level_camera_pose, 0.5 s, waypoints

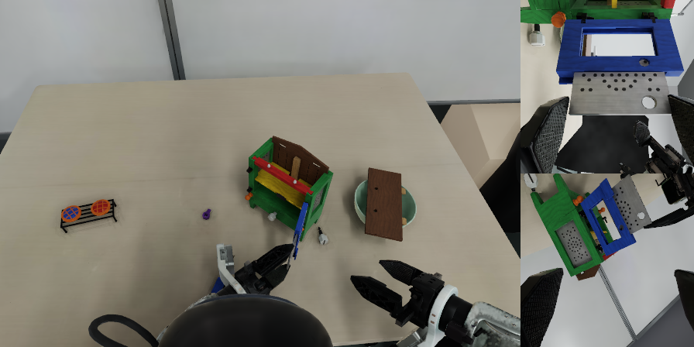R 183 490 209, -66 38 64, -74 -46 -49, 80. L 58 554 260, 77 0 64, -1 -100 1, 72. Camera 671, 2 78 63, 100 -2 0
R546623302434538564426454451080 L514639315577500564499400501072

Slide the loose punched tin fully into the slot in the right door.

R546623302434538564426454451081 L515639318576500564499400501031
